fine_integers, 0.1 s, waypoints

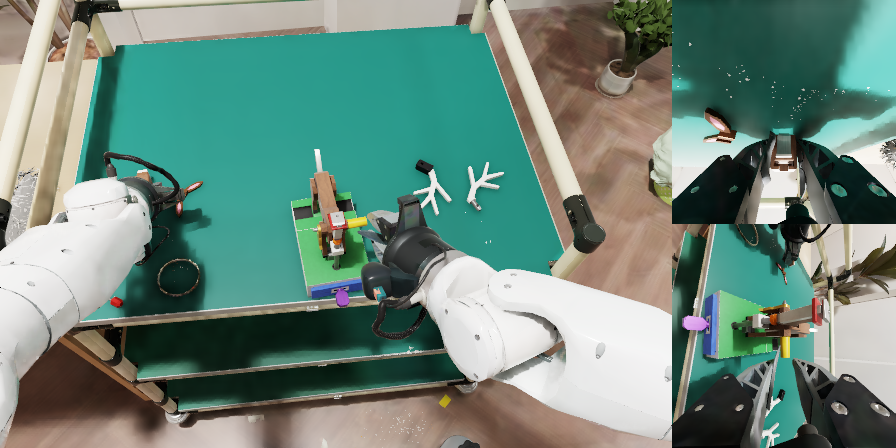R 534 -75 131, 77 36 -53, 55 5 83, 24. L 704 275 13, 70 10 -71, -14 99 0, 24. Camera 179 6 746, 51 -5 -86, -9 -100 1
53394,-7501,13077,14825,19090,11901,2361,70411,27544,1339,-1584,23514,702,2382

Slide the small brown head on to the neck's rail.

53423,-7477,13018,14831,19066,11894,2390,70411,27544,1539,-1516,23627,570,0
